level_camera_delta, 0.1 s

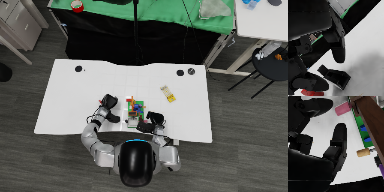R 24 1042 222, -36 93 4, -9 -8 99, 28, tips 4 67 133, 2 104 129, -42 45 65. L -243 1060 354, -39 82 41, -72 0 -69, 38, tips 13 -61 127, 11 -108 133, -36 -43 61. Camera 1091, 0 93 36, 100 0 0

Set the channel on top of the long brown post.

R500500500500500500507t500500500i500500500 L498505502500500500496t500500500i500499500m500500500
